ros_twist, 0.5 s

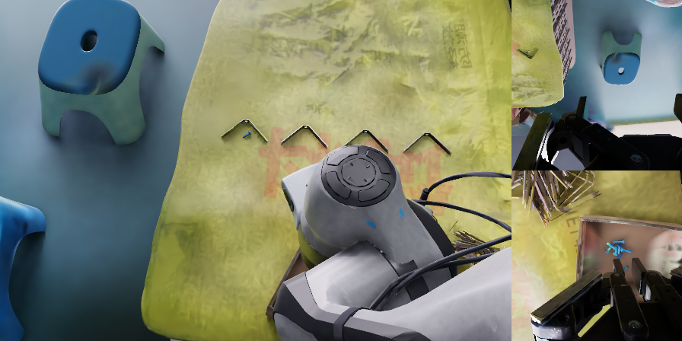R 325 -72 74, 0 0 -100, -96 28 0, 16. L 349 361 394, 48 -1 -88, 1 100 -1, 88. Camera 70 3 950, 43 3 -90, 7 -100 0

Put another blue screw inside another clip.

right_twist: {linear: {x: -0.003, y: -0.005, z: -0.045}, angular: {x: 0.00, y: 0.00, z: 0.00}}
right_gripper: {position: 0.016}
left_twist: {linear: {x: 0.000, y: 0.000, z: 0.000}, angular: {x: 0.00, y: 0.00, z: 0.00}}
left_gripper: {position: 0.088}
